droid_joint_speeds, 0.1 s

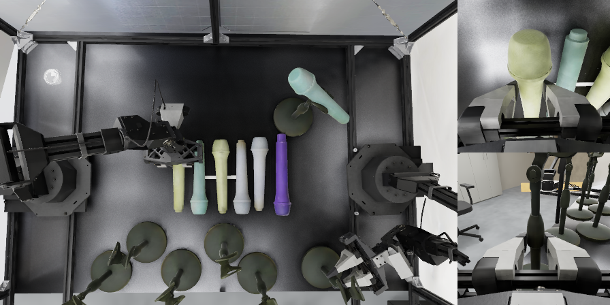R joints 90 18 73 61 -87 2, -253 -289 126, -51 86 -2, 86 51 -1, 24. L joints 16 14 26 -18 55 -63, 46 119 36, -27 -1 -96, 0 -100 1, 33. Camera 4 -14 927, 8 -1 -100, 0 -100 1

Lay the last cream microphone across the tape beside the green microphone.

[0.00, 0.18, -0.03, -0.01, -0.06, 0.12, 1.00, -0.02, 0.02, 0.01, 0.05, -0.10, 0.01, 1.00]
